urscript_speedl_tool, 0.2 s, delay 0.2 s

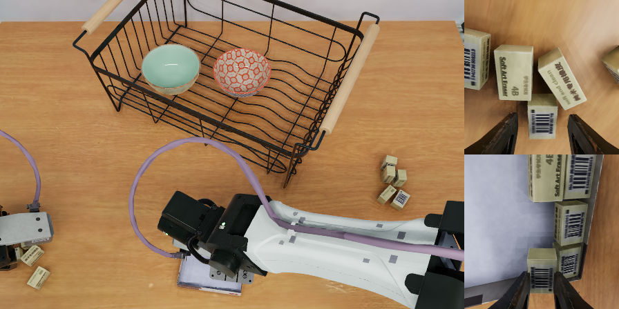R 7 684 210, 3 95 31, 13 -31 94, 19. L -382 699 198, 0 100 -2, 39 -2 -92, 40. Camera 721, 0 87 49, 100 0 0

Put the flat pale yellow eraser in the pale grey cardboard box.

speedl(in_tool([-0.004, -0.001, 0.003, 0.01, -0.03, 0.00]), a=5) # right
rq_move(221) # right
speedl(in_tool([0.000, 0.000, 0.000, 0.00, 0.00, 0.00]), a=5) # left
rq_move(143) # left
